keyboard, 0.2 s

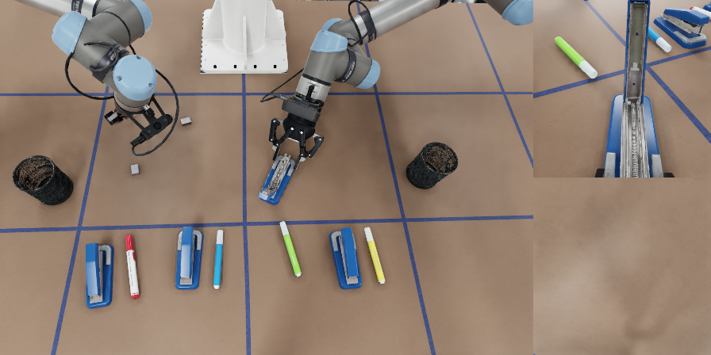R -332 774 545, -37 86 35, -69 0 -72, 23. L 89 787 415, -29 70 -65, -91 0 41, 56. Camera 807, 4 91 42, 100 -5 0

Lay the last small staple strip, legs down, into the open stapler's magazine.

R> f8 x22 L> x40
